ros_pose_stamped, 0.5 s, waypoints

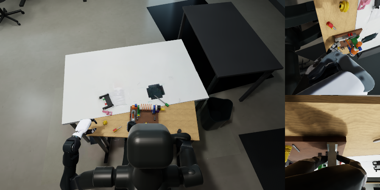R 396 97 46, 68 -3 -74, 3 100 -1, 15, tips -22 108 163, -23 145 179, -27 98 112, -47 103 114, -64 103 107. L 328 337 195, 16 -72 -68, 96 -5 28, 27, tips 47 109 158, 49 161 162, 42 111 103, 62 113 95, 77 117 89. Camera -90 27 1272, 52 -1 -85, -1 -100 0
right_pose: {position: {x: 0.3959, y: 0.0969, z: 0.0461}, orientation: {x: 0.014, y: 0.932, z: -0.010, w: 0.363}}
right_gripper: {position: 0.0151}
right_thumb: {thumb_x: -0.0220, thumb_y: 0.1082, thumb_z: 0.1629}
right_index: {index_x: -0.0232, index_y: 0.1447, index_z: 0.1792}
right_middle: {middle_x: -0.0271, middle_y: 0.0978, middle_z: 0.1122}
right_ring: {ring_x: -0.0465, ring_y: 0.1028, ring_z: 0.1136}
right_little: {little_x: -0.0635, little_y: 0.1029, little_z: 0.1071}
left_pose: {position: {x: 0.3284, y: 0.3369, z: 0.1952}, orientation: {x: 0.702, y: 0.588, z: -0.186, w: 0.357}}
left_gripper: {position: 0.0273}
left_thumb: {thumb_x: 0.0474, thumb_y: 0.1092, thumb_z: 0.1580}
left_index: {index_x: 0.0494, index_y: 0.1607, index_z: 0.1624}
left_middle: {middle_x: 0.0420, middle_y: 0.1111, middle_z: 0.1026}
left_ring: {ring_x: 0.0617, ring_y: 0.1131, ring_z: 0.0952}
left_little: {little_x: 0.0774, little_y: 0.1173, little_z: 0.0890}

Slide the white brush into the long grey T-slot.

right_pose: {position: {x: 0.4064, y: 0.0952, z: 0.0462}, orientation: {x: 0.016, y: 0.929, z: -0.017, w: 0.369}}
right_gripper: {position: 0.0000}
right_thumb: {thumb_x: -0.0220, thumb_y: 0.1081, thumb_z: 0.1630}
right_index: {index_x: -0.0232, index_y: 0.1446, index_z: 0.1792}
right_middle: {middle_x: -0.0270, middle_y: 0.0979, middle_z: 0.1121}
left_pose: {position: {x: 0.3284, y: 0.3367, z: 0.1952}, orientation: {x: 0.702, y: 0.588, z: -0.186, w: 0.357}}
left_gripper: {position: 0.0302}
left_thumb: {thumb_x: 0.0474, thumb_y: 0.1093, thumb_z: 0.1580}
left_index: {index_x: 0.0494, index_y: 0.1601, index_z: 0.1623}
